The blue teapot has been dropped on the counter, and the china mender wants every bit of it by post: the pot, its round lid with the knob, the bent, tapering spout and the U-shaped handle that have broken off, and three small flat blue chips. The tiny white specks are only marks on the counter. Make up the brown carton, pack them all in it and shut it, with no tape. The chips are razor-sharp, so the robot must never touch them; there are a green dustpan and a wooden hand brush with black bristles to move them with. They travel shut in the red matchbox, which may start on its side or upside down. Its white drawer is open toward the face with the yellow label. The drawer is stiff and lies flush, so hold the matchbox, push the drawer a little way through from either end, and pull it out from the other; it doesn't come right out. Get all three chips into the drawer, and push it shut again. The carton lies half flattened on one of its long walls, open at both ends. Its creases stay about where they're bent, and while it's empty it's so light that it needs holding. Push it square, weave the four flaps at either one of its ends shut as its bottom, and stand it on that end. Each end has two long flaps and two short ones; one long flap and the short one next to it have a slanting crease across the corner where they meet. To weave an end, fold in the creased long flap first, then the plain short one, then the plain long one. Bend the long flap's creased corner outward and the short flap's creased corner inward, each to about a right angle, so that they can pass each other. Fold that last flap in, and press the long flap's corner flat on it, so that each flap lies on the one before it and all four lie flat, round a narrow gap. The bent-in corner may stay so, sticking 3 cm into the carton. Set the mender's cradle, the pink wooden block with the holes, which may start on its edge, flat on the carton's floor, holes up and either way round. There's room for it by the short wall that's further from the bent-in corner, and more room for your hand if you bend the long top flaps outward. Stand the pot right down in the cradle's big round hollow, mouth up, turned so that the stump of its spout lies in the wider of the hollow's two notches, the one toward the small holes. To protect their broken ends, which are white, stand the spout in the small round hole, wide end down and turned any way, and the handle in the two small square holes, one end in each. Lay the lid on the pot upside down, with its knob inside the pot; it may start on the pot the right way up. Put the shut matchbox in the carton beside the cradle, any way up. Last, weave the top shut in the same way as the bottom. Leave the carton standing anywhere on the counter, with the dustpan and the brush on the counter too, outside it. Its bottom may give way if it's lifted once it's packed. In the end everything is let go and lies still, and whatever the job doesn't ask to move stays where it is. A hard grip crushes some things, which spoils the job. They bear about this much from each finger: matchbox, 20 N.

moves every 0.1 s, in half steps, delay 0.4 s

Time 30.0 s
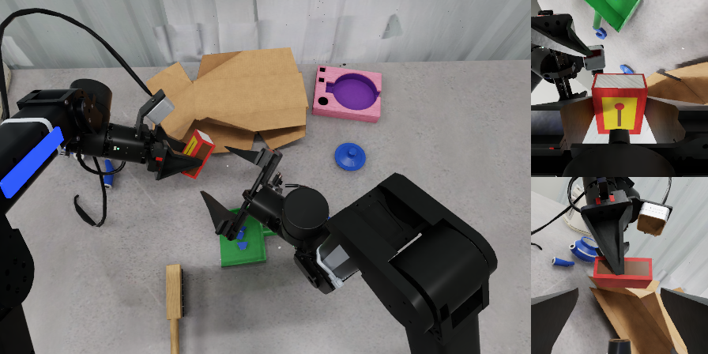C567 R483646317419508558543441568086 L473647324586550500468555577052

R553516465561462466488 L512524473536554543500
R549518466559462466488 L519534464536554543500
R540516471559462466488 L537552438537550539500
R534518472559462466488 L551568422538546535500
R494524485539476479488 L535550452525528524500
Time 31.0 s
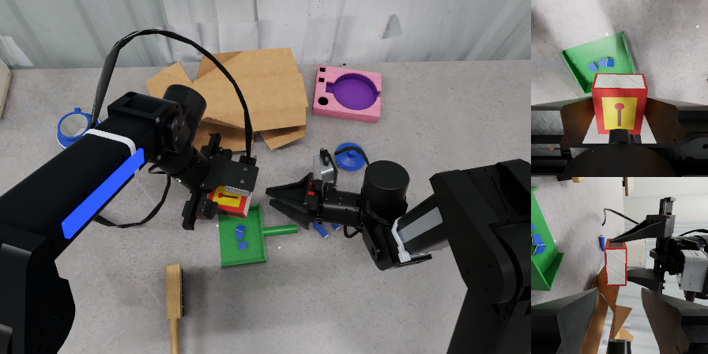C567 R502653306404517521484402507045 L485658308542590489521502598052

R499502504500502500488
R499502504500502500488
R499500504500502500488
R500500502500500500490
R500500502500500500493
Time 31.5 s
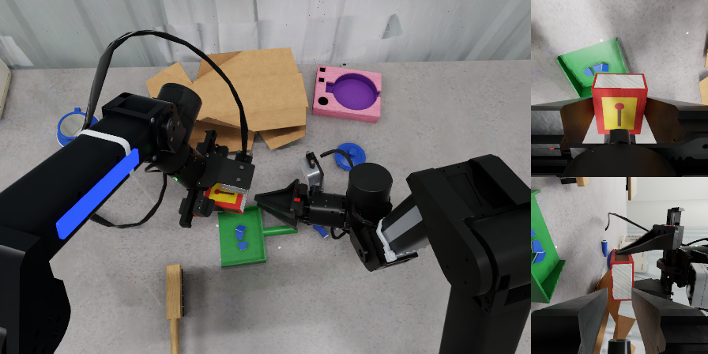C567 R498654306404518520483402505024 L484659309542590491520500598052

R500500500500500500495
hold
hold
hold
R482502502
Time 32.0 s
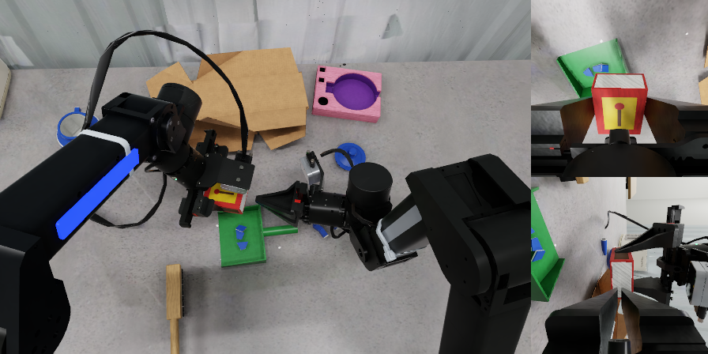C567 R498654306404518520483402505000 L483659309541591491520500598052

R465502505
R461502507
R468502510
R470504510
R470502510
R481500507 L504498499
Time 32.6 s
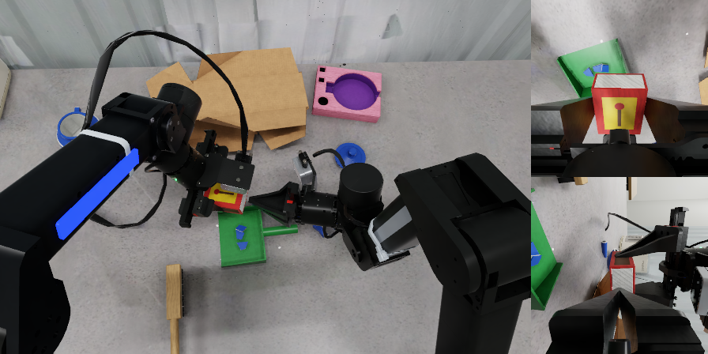C567 R493655306404518520483402505000 L483659309541591491520500598052

R493500505 L504498499
R533492496
R566486487
R600480479502500500540
R609478470502498500540
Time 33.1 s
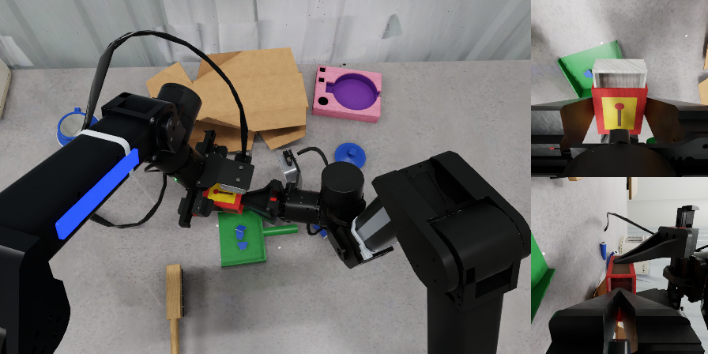C567 R488656308404518520483402505000 L483659309541591492520500598052

R586464473498496488530 L498502502481458505500
R558452478495494475510 L498502502462418509500
R521446483490494458500 L498502502450392511500
R504450486483496445500 L499502504448386511500
R493446489483498435500 L499504504448384511500
